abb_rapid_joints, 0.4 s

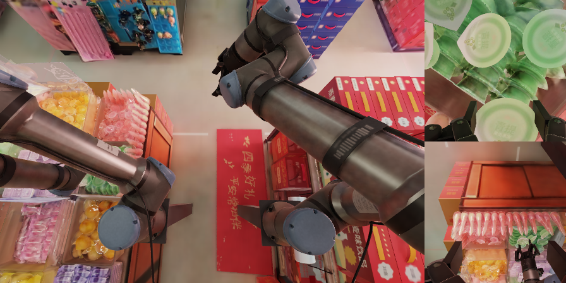R joints -59 -93 -114 -46 115 124, 470 3 476, -1 50 -87, -100 -1 0, 87. L joints -27 -129 -136 -5 90 -65, 301 556 106, 0 0 -100, 79 61 0, 61. Camera 74 -6 1017, 32 2 -95, 2 -100 -2
T_ROB_R: MoveAbsJ [-59.0,-93.4,-113.8,-46.4,115.4,123.5], vmax, fine, tool0;
T_ROB_R: g_MoveTo 87.0;
T_ROB_L: MoveAbsJ [-27.0,-128.8,-136.3,-4.8,90.3,-65.4], vmax, fine, tool0;
T_ROB_L: g_MoveTo 61.1;

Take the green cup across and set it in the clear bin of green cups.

T_ROB_R: g_MoveTo 87.2;
T_ROB_L: MoveAbsJ [-26.4,-129.4,-136.6,-4.3,90.0,-65.0], vmax, fine, tool0;
T_ROB_L: g_MoveTo 46.1;
